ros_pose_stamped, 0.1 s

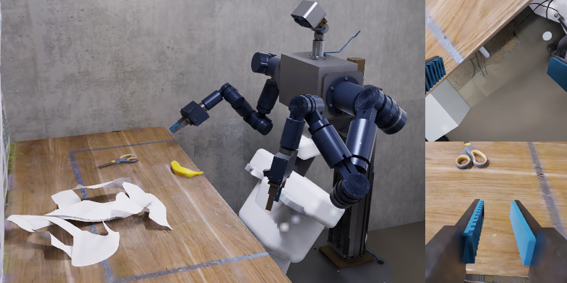R 463 -418 91, 85 2 -53, 3 -100 1, 23. L 390 436 122, 25 1 -97, -64 -75 -17, 92. Camera 1039 1677 825, -32 -88 -34, -94 34 0
right_pose: {position: {x: 0.4628, y: -0.4182, z: 0.0914}, orientation: {x: -0.876, y: -0.014, z: -0.483, w: 0.003}}
right_gripper: {position: 0.0233}
left_pose: {position: {x: 0.3901, y: 0.4358, z: 0.1217}, orientation: {x: -0.929, y: 0.349, z: -0.115, w: 0.050}}
left_gripper: {position: 0.0916}

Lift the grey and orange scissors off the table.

right_pose: {position: {x: 0.5300, y: -0.4105, z: 0.1013}, orientation: {x: -0.892, y: -0.026, z: -0.451, w: 0.009}}
right_gripper: {position: 0.0214}
left_pose: {position: {x: 0.3902, y: 0.4356, z: 0.1218}, orientation: {x: -0.929, y: 0.349, z: -0.114, w: 0.050}}
